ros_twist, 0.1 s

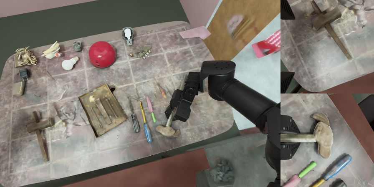R 384 -341 22, -27 19 -94, 60 80 -1, 20. L 434 401 150, 1 -1 -100, -90 44 -1, 107. Camera 275 -156 774, 33 -8 -94, -24 -97 0

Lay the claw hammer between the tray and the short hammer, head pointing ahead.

right_twist: {linear: {x: 0.006, y: 0.004, z: 0.133}, angular: {x: 0.00, y: 0.00, z: 0.00}}
right_gripper: {position: 0.000}
left_twist: {linear: {x: 0.000, y: 0.000, z: 0.000}, angular: {x: 0.00, y: 0.00, z: 0.00}}
left_gripper: {position: 0.107}
